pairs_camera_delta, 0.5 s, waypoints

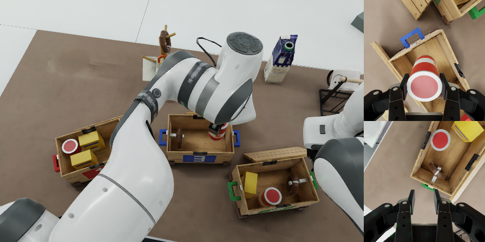R 356 133 639, 13 55 82, -51 -68 53, 34. L 117 8 772, 0 45 89, -51 77 -39, 53. Camera 880, -1 -45 -89

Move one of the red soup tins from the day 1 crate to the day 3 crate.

R: position x=+0 y=+0 z=+0 rotation rx=+0.0 ry=+0.0 rz=+0.1 grip=+1 | L: position x=+1 y=+42 z=+75 rotation rx=-0.1 ry=+0.3 rz=+0.8 grip=-40
